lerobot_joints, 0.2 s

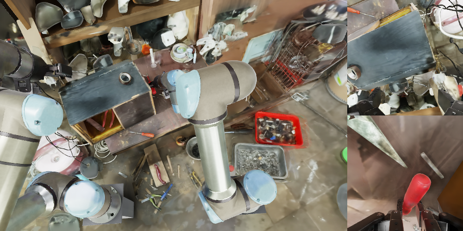R joints 105 -52 112 -189 -72 -6, 613 88 24, 49 46 -74, -52 84 17, 23. L joints 72 -128 112 -103 -82 -16, 367 366 419, 49 0 -87, -1 100 -1, 88. Camera -103 -9 954, 48 -2 -88, -6 -100 -2
{"right_j1.pos": 105.3, "right_j2.pos": -51.8, "right_j3.pos": 111.7, "right_j4.pos": -189.1, "right_j5.pos": -72.5, "right_j6.pos": -5.9, "right_grip.pos": 27, "left_j1.pos": 71.9, "left_j2.pos": -127.7, "left_j3.pos": 112.2, "left_j4.pos": -103.0, "left_j5.pos": -81.8, "left_j6.pos": -15.9, "left_grip.pos": 100}

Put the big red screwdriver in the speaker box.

{"right_j1.pos": 105.2, "right_j2.pos": -53.1, "right_j3.pos": 111.8, "right_j4.pos": -187.7, "right_j5.pos": -72.4, "right_j6.pos": -6.0, "right_grip.pos": 0, "left_j1.pos": 71.9, "left_j2.pos": -127.7, "left_j3.pos": 112.2, "left_j4.pos": -103.0, "left_j5.pos": -81.8, "left_j6.pos": -15.9, "left_grip.pos": 100}
